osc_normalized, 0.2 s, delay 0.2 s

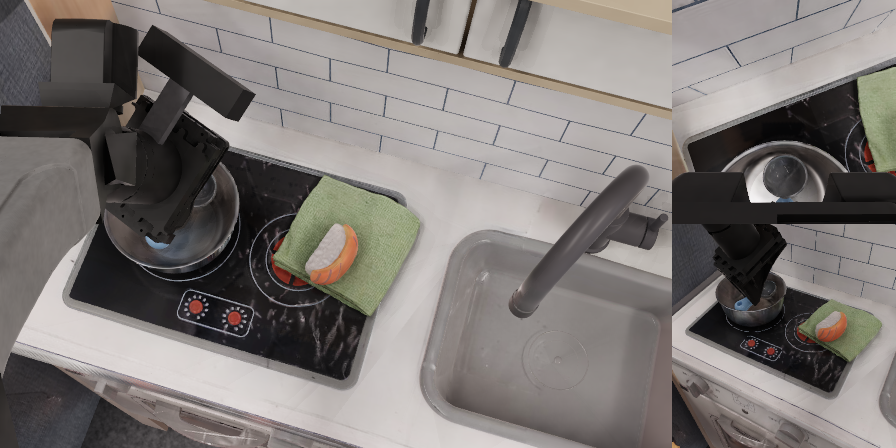R 403 86 101, 41 -16 -90, -37 -93 0, 15. Camera 177 -136 812, 34 10 -93, 28 -96 0

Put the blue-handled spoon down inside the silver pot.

[0.000, -0.001, 0.005, 0.000, 0.000, 0.000, 1.00]
